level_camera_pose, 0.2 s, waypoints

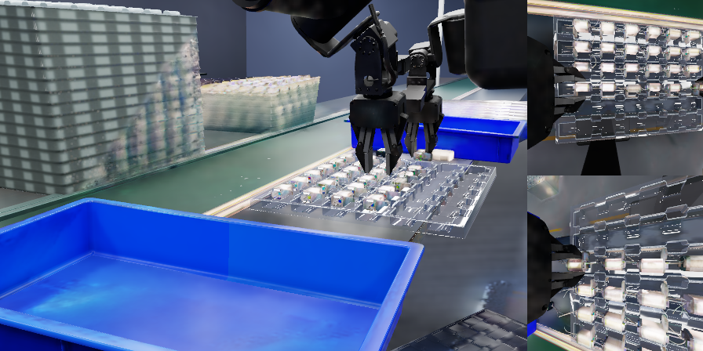R 353 220 1263, 10 98 20, -90 0 44, 24. L 196 188 950, 10 97 20, 89 0 -45, 30. Camera 264, 0 21 98, 100 0 0
R588555566510598520410500544024 L549547488510597520589500455030

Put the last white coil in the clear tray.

R588556566510598520410500544000 L549547488510597520589500454029
